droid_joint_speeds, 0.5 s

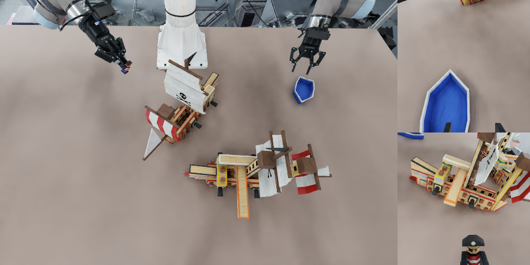R joints 1 -102 121 -25 61 7, 261 -222 169, 48 55 -68, 87 -40 29, 19. L joints 24 -47 -112 -149 -33 -83, 214 550 73, 61 -15 -78, -42 -89 -16, 59. Camera 803 7 704, -42 7 -91, 6 100 5

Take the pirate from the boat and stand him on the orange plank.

[0.08, 0.67, -0.75, 0.79, -0.02, 0.04, 1.00, 0.00, 0.00, 0.00, 0.00, 0.00, 0.00, 0.33]
